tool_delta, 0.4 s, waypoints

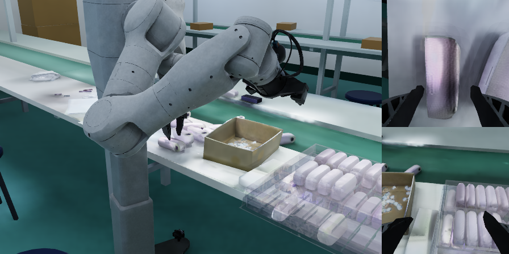R 234 269 882, 49 60 63, 79 -1 -61, 82. L -64 506 1215, 1 100 0, 60 -1 80, 56. Camera 557, 0 36 93, 100 0 0

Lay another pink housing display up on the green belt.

L502497525501501500472
